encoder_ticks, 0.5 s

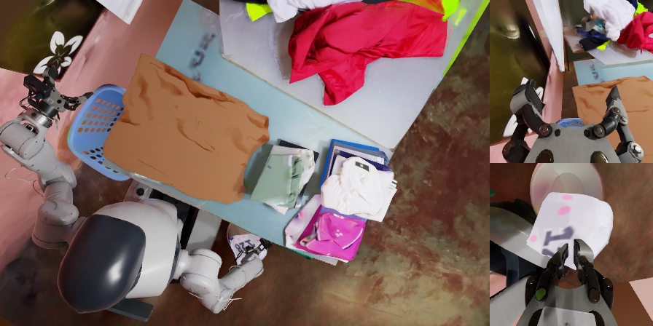R joints 55 72 -63 -57 -56 -12 31, -131 -500 -312, -4 -5 -100, -55 -83 7, 9. L joints 71 -63 -121 -131 35 -10 -76, 454 339 380, 92 -27 -27, -28 -96 -1, 121. Camera 489 -197 1419, -10 -5 -99, 35 -94 2
2671,2869,1328,1402,1408,1910,2396,9,2854,1337,672,555,2442,1932,1179,121

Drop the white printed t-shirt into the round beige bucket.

2672,2869,1330,1401,1408,1910,2396,0,2854,1337,672,555,2442,1932,1179,121
